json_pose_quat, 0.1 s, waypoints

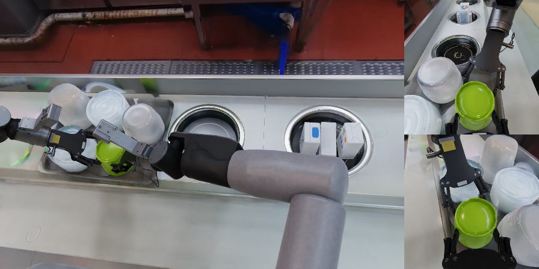R 444 204 181, 29 74 -61, 93 -36 0, 67. L 455 276 185, 6 -73 -68, -100 -7 -1, 67. Camera 103 -189 961, 46 19 -87, 10 -98 -16
{"right": {"position": [0.444, 0.204, 0.181], "rotation": [0.250, -0.738, -0.507, -0.367], "gripper": 0.067}, "left": {"position": [0.455, 0.276, 0.185], "rotation": [0.269, 0.669, -0.627, 0.295], "gripper": 0.067}}

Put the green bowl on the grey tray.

{"right": {"position": [0.440, 0.192, 0.181], "rotation": [0.255, -0.734, -0.511, -0.366], "gripper": 0.070}, "left": {"position": [0.455, 0.280, 0.183], "rotation": [0.273, 0.664, -0.631, 0.293], "gripper": 0.070}}
